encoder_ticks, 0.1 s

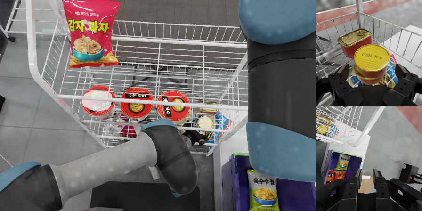R joints -179 -112 117 -107 -123 -23, 373 -247 361, 19 -54 -82, 28 -77 57, 22. L joints -239 26 63 -238 -76 -8, 501 -198 -442, 64 -58 -50, -67 -74 0, 85. Camera 149 7 756, 36 3 -93, 7 -100 0
6,771,3374,828,649,1781,22,-666,2348,2762,-661,1186,1953,85

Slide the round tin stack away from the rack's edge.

6,771,3374,828,649,1781,22,-655,2391,2657,-600,1177,1959,85
